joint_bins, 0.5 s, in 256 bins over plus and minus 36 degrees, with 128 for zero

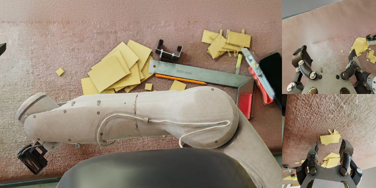R joints 0 -113 -19 -65 -23 -40 63, 291 207 27, 6 9 -99, 70 70 10, 72. L joints 79 -54 -112 -126 38 -6 -76, 459 344 262, 81 -21 -55, -27 -96 -2, 121. Camera 184 3 928, 21 -1 -98, -3 -100 0

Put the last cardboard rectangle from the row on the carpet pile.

138 136 137 115 138 128 138 152 128 128 128 128 128 128 128 255
